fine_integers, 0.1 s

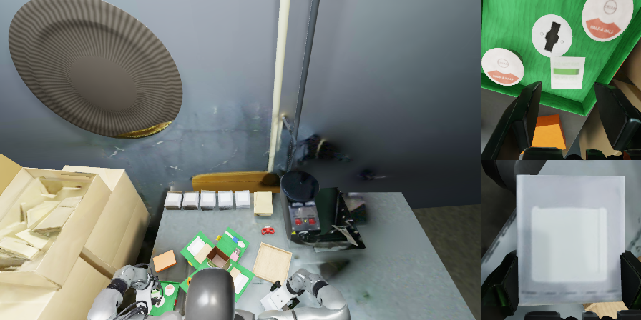R 109 -210 49, -24 42 -88, 85 52 2, 69. L 166 292 48, -4 1 -100, -20 98 2, 48. Camera -50 -46 1071, 66 -4 -75, -4 -100 1
10896,-21047,4895,-13066,-23479,-3597,6875,16608,29165,4765,3092,-30905,-208,4815

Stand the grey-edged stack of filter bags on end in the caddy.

10722,-20305,5002,-15500,-22103,-4429,2818,16623,29148,4763,3083,-30908,-204,4838
